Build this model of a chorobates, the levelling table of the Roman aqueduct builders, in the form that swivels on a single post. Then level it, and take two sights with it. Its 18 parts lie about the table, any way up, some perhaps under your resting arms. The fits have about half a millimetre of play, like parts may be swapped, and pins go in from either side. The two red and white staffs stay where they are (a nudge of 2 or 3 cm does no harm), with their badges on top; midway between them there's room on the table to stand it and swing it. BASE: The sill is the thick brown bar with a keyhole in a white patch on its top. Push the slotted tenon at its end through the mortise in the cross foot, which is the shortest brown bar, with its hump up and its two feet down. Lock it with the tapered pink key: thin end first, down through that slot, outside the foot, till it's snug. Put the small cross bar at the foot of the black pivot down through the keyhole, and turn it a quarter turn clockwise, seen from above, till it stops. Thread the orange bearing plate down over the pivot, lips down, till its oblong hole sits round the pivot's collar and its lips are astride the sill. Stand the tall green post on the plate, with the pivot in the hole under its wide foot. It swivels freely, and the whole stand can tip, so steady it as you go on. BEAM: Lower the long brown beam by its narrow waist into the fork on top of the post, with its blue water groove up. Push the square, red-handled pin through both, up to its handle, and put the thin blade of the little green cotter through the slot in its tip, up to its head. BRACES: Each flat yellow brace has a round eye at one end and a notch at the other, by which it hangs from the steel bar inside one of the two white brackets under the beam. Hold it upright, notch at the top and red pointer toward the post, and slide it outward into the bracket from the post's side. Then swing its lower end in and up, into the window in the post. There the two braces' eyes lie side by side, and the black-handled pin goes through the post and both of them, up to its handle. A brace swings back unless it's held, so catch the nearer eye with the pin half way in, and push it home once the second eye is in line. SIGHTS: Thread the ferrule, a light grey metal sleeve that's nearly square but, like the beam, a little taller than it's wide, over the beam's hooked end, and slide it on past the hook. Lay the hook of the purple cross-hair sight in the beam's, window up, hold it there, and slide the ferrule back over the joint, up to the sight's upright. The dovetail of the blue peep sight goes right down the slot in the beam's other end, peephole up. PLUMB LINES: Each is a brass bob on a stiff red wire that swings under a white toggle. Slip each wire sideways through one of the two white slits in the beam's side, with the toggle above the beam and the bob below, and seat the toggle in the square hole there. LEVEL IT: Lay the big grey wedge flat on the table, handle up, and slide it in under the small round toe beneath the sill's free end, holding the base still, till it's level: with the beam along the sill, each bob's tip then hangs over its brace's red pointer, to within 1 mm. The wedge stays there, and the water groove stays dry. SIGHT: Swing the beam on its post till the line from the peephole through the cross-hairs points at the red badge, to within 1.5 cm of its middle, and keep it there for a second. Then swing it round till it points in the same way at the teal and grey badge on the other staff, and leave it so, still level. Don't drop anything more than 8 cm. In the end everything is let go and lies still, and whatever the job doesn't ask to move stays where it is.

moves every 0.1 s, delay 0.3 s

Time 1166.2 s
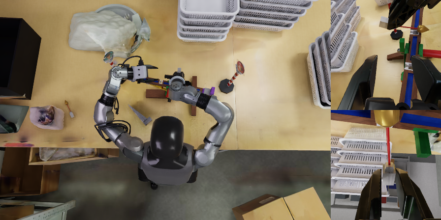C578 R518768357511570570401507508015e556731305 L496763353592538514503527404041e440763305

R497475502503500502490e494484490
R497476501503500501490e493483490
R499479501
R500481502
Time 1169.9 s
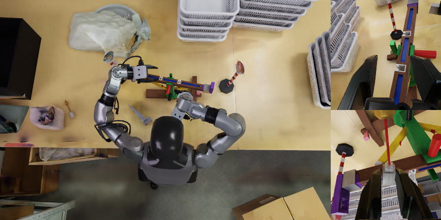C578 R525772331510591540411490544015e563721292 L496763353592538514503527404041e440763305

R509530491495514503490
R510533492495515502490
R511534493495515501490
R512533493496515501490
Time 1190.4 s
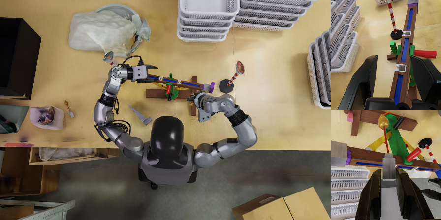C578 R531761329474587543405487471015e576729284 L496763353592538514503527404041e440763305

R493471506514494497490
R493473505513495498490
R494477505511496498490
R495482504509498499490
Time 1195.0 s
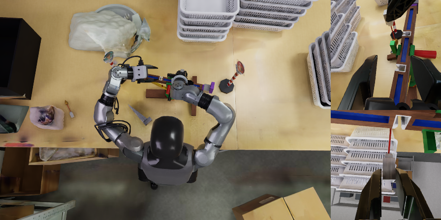C578 R521765358516569571401508514015e556730304 L496763353592538514503527404041e440763305

R498498500
R499497501e496494497
R500497501e497494497
R499497501
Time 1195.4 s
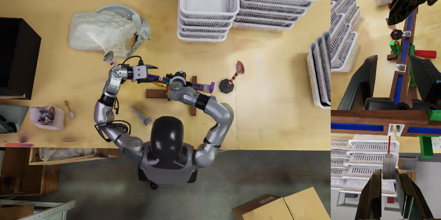C578 R520767357518569570402507518015e555729304 L496763353592538514503527404041e440763305

R499498501
R498496501
R498496501
R498495501
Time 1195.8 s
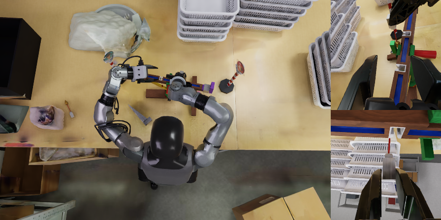C578 R521768357519570569402508519015e554728303 L496763353592538514503527404041e440763305

R498495501
R499495501
R499495501
R498495501
R498495501
R499495501
R498495501
R498495501
R499495501
R499495501
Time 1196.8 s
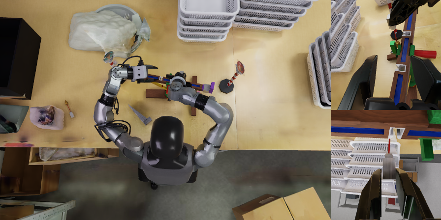C578 R520768357519570569402508519015e554728303 L496763353592538514503527404041e440763305

R498495501
R499495502
R499495502
R499495502
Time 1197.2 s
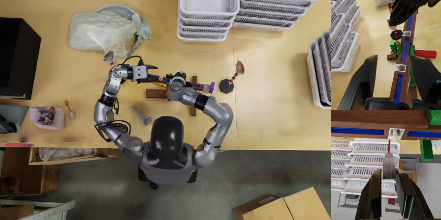C578 R520768357519570569402508518015e554728303 L496763353592538514503527404041e440763305

R499495501
R499495501
R499496501
R499496501
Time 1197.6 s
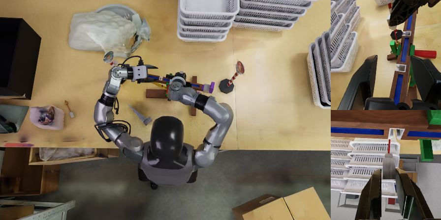C578 R520768357519570569402508519015e554728303 L496763353592538514503527404041e440763305

R499496501
R499497501
R499497501
R499497499
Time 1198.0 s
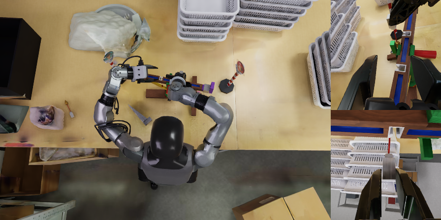C578 R520767357519570569402508519015e554728303 L496763353592538514503527404041e440763305

R498497498
R497498496
R498498496501501500490
R497498495e495491494
R498497497e495490494
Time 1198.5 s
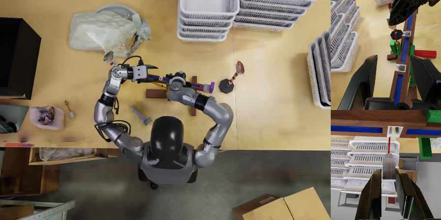C578 R520767357518569570402507519015e554727303 L496763353592538514503527404041e440763305

R499499497500501501490
R500503497
R499501496
R498499496
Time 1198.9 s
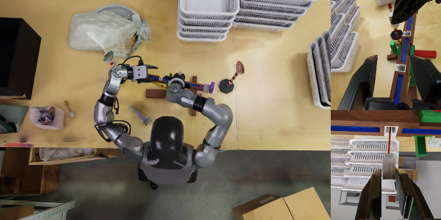C578 R519766355519569570402507519015e553725302 L496763353592538514503527404041e440763305

R498499496500501500490e495492495
R499498497e494492494
hold
R502503500
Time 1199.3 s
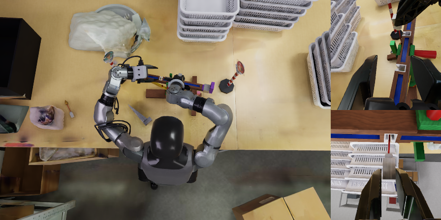C578 R519767354519569570402507520015e552725301 L496763353592538514503527404041e440763305

hold
hold
hold
hold
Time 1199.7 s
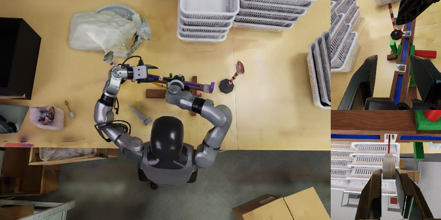C578 R519767353520570569402507521015e551723300 L496763353592538514503527404041e440763305

hold
R500501500500501500490
hold
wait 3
R500500498
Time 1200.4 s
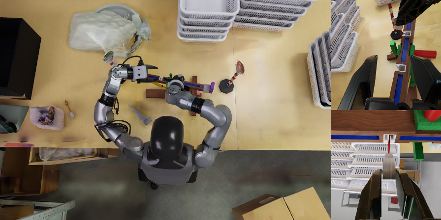C578 R519767353520570569403506521015e551723300 L496763353592538514503527404041e440763305

R500500497
R500500496
R499499497
R499498497
R499497496e498493494
R499498495e497493493
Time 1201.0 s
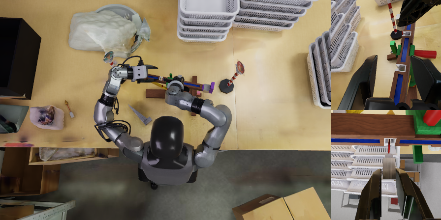C578 R519768352520570568403507521015e551723300 L496763353592538514503527404041e440763305

R500499497
R501503497
R500500497
R499499496
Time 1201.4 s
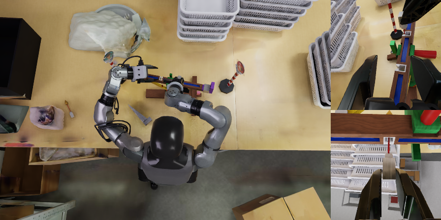C578 R518767351520569569403507522015e550721298 L496763353592538514503527404041e440763305

R499499497
hold
hold
hold
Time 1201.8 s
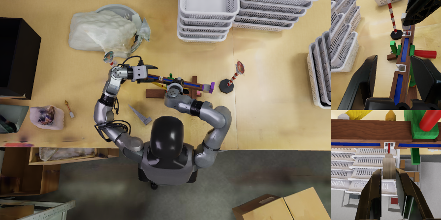C578 R518768350520570569403507522015e550721298 L496763353592538514503527404041e440763305

R500498500
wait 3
R500500500
R500502500
R500504501
R500505501
R500506501
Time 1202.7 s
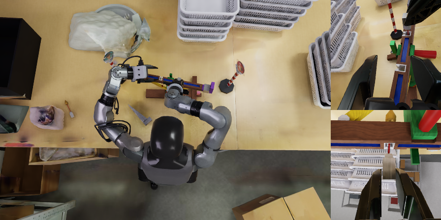C578 R518768349520570569403507522015e550721298 L496763353592538514503527404041e440763305

R501506501500499500490
R501507501
R501505501
R501503502e497498498
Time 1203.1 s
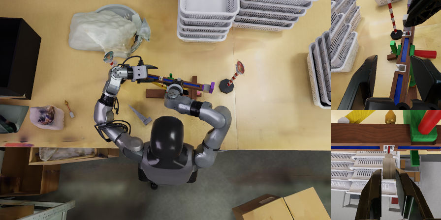C578 R518768349520570569403506522015e550721298 L496763353592538514503527404041e440763305

R501502502e497497498
R501503501
R501503501
R501502500
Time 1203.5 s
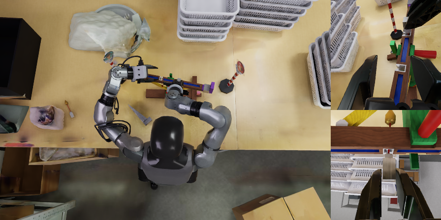C578 R518769349519570569402506521015e550721298 L496763353592538514503527404041e440763305

hold
R501503500
R501504501
R501505501
R501506501
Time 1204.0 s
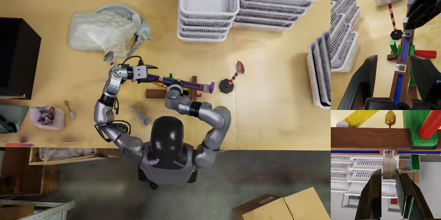C578 R518770349519570569402506521015e550721298 L496763353592538514503527404041e440763305

R501507501
R501506501
R501505501
R501503501
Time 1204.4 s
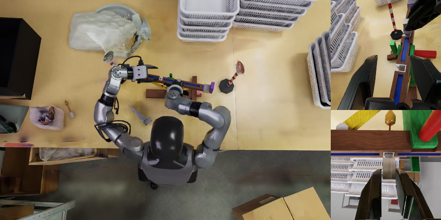C578 R518771349519570569403506522015e550721298 L496763353592538514503527404041e440763305

R501503501
R501503501
R501503501
R501503501
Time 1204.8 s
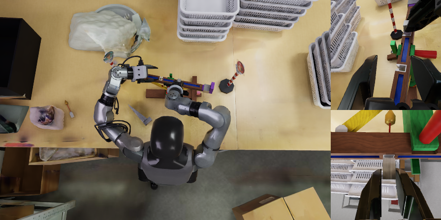C578 R518772349519570569403505522015e549721299 L496763353592538514503527404041e440763305

R501503500
R501501500
hold
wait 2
R500502501
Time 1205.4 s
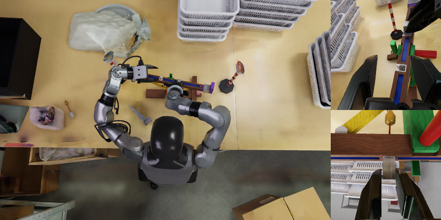C578 R518772349519570569402506521015e549721299 L496763353592538514503527404041e440763305

R500504501
R500503500
hold
hold
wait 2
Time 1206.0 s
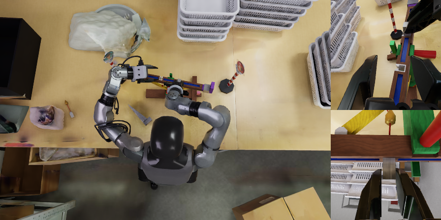C578 R518772349519570569403506522015e549721299 L496763353592538514503527404041e440763305

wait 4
R500501500500500500514
R500501500500500500512
R500500500500500500509
R499498501
R499498501
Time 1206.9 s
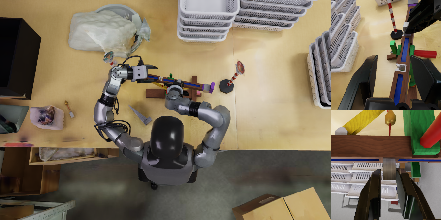C578 R518773349520570569403506521021e549721299 L496763353592538514503527404041e440763305

R500498501
R500497501
R500497501
R500497501
R500497501
R500497501
R500497501
R499498501
R499498501
R499498501
R499498501 L496503495501499500509
R499498501 L491505490503497500509
R500498501 L484509480506495500505
R500498501 L481508473509494499500
R499498501 L485506474508496499500
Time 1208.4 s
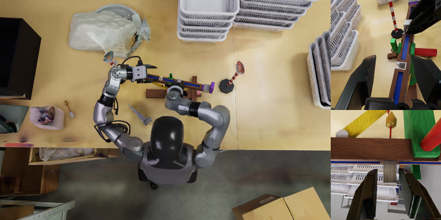C578 R518773349520570568402507521025e549722299 L494764353591539516505527404047e438763303

R500498501 L491497480509498498500
R500498501 L493496485508499497500
L491500486506498498500
L491499487506498497500
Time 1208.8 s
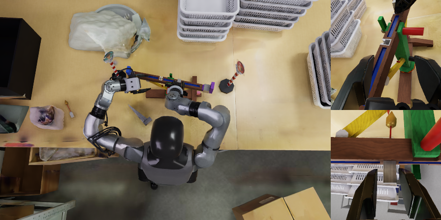C578 R518773349520570569403507521025e549722299 L486770345588539526513532406050e430762290

L491497487507498497500
L493493489509499496500e493524482
L488495490507497494500e484560479
L484523488496497496500e479583481
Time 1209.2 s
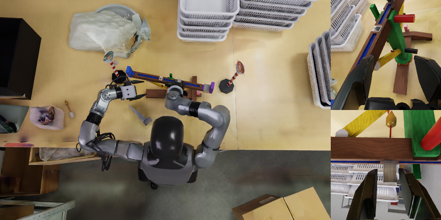C578 R518773349520570569403507521025e549722299 L481775340586541530516535408050e428753280

L476551485486494502500e485579481
L476550484487494501500e488579480
L479551483486495500500e491577481
L486556484483497500500e494562487
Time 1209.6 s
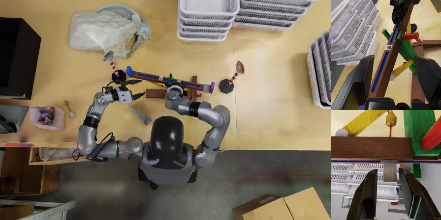C578 R518773349520570569403506522025e549722299 L479763338588528538518554418050e429749275

L487545484486498504500e495543487
L482515487500495500500e497554481
L479507489504493498500e500566476
L476506490504487495500e504579467
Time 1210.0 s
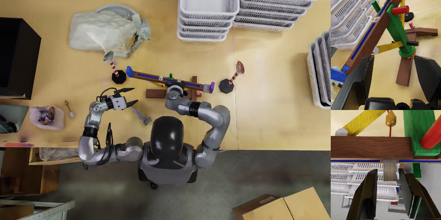C578 R518773349520570569403506522025e549722299 L471777333585533541525543413050e428759267

L475503493505482493500e508594458
L470505492503476491500e514609444
L465507493502472490500e520626429
L463511493500472490500e524637418
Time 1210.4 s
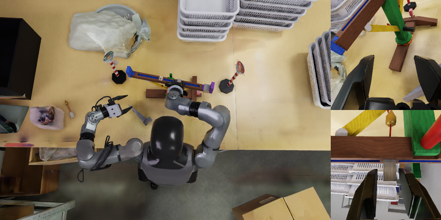C578 R518773349520570569403506521025e549722299 L463785327579534551537540416050e429751264

L463516492498474490500e529644410
L462523489493475490500e535644405
L461527487490475491500e541641404
L458530487488474491500e545638403
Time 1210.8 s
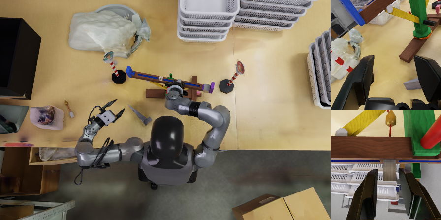C578 R518773349520570569403506521025e549722299 L452787325564524573564536433050e431746265

L457529488489474491500e549637403
L458525490491476491500e552637395
L456513495496476494500e556635374
L455514495494476495500e558629362
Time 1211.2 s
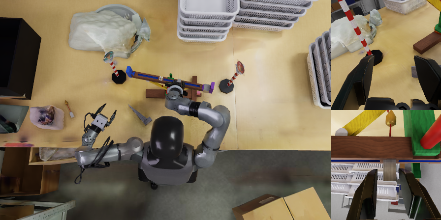C578 R518773349520570569403506522025e549722299 L440795322544525586584522451050e429749266

L455520492491475493500e558625358
L451527490487474492500e556623359
L450532488485474490500e552624364
L451537486484477490500e548629373
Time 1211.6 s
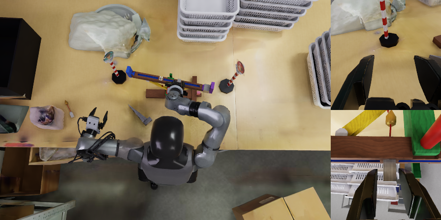C578 R518773349520570569403506522025e549722299 L427801322523528593596510474050e428752274

L455540484485480491500e542634387
L455539484486481492500e537637400
L453538484488481493500e532637412
L455539484487482494500e527636426
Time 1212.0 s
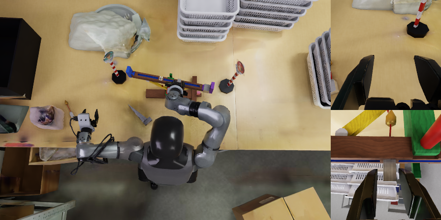C578 R518773349520570569403506522025e549722299 L413806323499541591600499501050e429750269

L451539486488480495500e522635438
L454539484488482496500e519631448
L459539484489484497500e516627459
L460535489492486498500e514625464
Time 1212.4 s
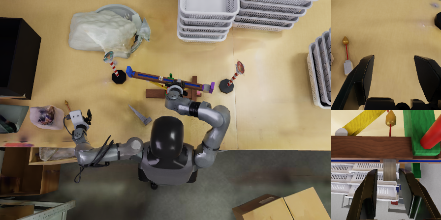C578 R518773349520570569403506521025e549722299 L401813323485555582597494522050e429751266

L463535489493488498500e512622470
L466533491495490499500e512620472
L468532494497491499500e511619476
L469532495498493499500e511618477
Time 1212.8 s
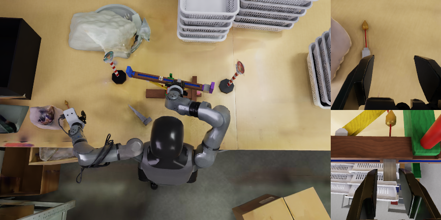C578 R518773349520570569403506521025e549722299 L394818320475566571593496537050e428753266

L471532496499494499500e510617478
L473531497500495499500e510616477
L473530498501495499500e510616477
L474529500502496499500e511617477
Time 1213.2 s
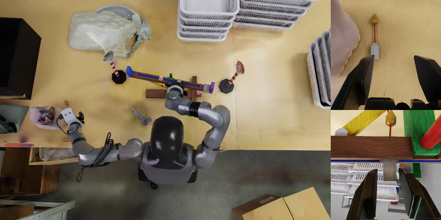C578 R518773349520570569403506521025e549722299 L391819319471570565590498543050e428754266

L475528501502496499500e511617477
L476527503503496498500e511617476
L476527504503496498500e511617476
L476527504504496498500e511617476
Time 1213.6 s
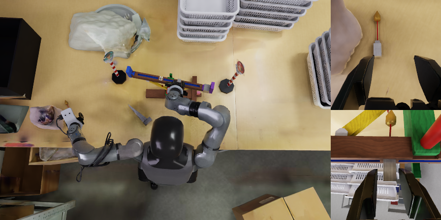C578 R518773349520570569403506521025e549722299 L390820318470571563590499543050e428753267

L477526504504496498500e511617476
L477526505504496498500e511617476
L477526505504496498500e511617476
L477526505504496498500e511617476
L477526505504496498500e511617476
L477526505504496498500e511617476
L477526505504496498500e511617476
L477526505504496498500e511617476
L500500500500500500500
hold
hold
hold
Le500500500
Le500500500
Le500500500
Le500500500
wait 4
Le500500500
L499498502e500499501
L499496504500501501500e500498502
L498494507500503503500e500497503
L499491510500504504500e500497505
L499489513501505504500e500496505
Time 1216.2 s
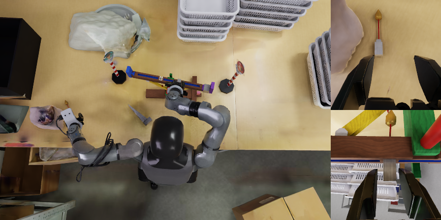C578 R518773349520570569403506521025e549722299 L390820317470572563590500543050e428753267

L499487516501505504500e500496506
L501487520501506504500e500496508
L502487520500507505500e500496508
L504488523501508505500e500497509
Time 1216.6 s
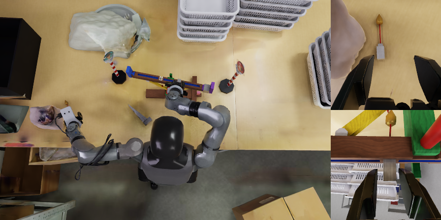C578 R518773349520570569403506521025e549722299 L389818319469572562591504540050e428752268

L506488525501509505500e500498510
L508490526501509504500e500498511
L509491525500509504500e500499511
L513492528501509503500e500500511
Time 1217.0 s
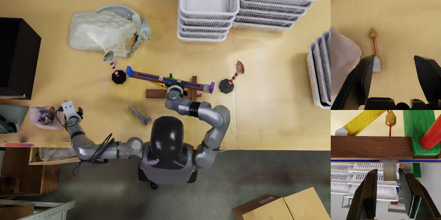C578 R518773349520570569403506521025e549722299 L390815326471571564594509532050e428751272

L514494526501509502500e500502511
L517497526501509501500e500503511
L517499524501509500500e500505511
L518503521501508499500e500506510
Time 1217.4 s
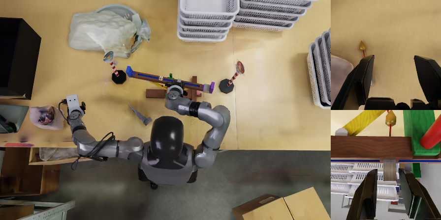C578 R518773349520570569403506521025e549722299 L394815333476572565597513522050e428751276

L518507518500508498500e500508509
L519509515500507498500e499510507
L517508513501505497500e499512503
L518508512502504496500e498513500
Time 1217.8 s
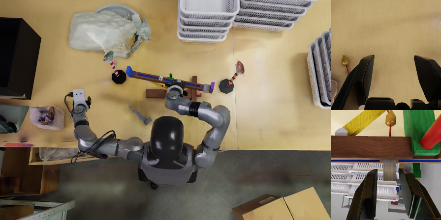C578 R518773349520570569403506521025e549722299 L401817341484573567599511512050e428753280

L517504515504503495500e498514498
L515499517506502494500e498514497
L511496516507500495500e498513495
L506494514508499495500e498512494
